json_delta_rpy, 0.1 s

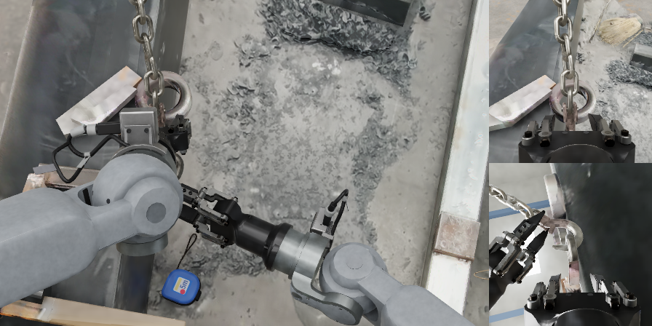R 473 92 9, 58 81 -7, -21 6 -98, 45. L 580 86 44, 67 -7 -74, -11 -99 0, 51. Camera 126 34 973, 36 -6 -93, -17 -99 0

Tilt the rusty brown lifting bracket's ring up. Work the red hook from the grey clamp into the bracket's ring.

{"right": {"position": {"x": -6.1, "y": -8.1, "z": 1.5}, "grip": 0.47}, "left": {"position": {"x": -8.8, "y": 2.7, "z": 10.3}, "grip": 0.54}}
